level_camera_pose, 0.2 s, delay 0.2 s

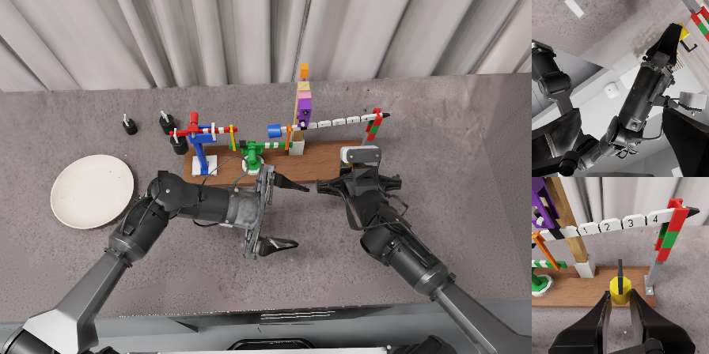R 171 684 371, -6 53 84, 100 0 7, 19. L 51 607 231, 93 38 0, 21 -52 83, 89. Camera 852, 0 89 45, 100 0 0
R543671343494553584600500507019 L513652308593538500521448583089

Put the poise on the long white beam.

R542671351497549587600500504000 L513652308593538500521448583090
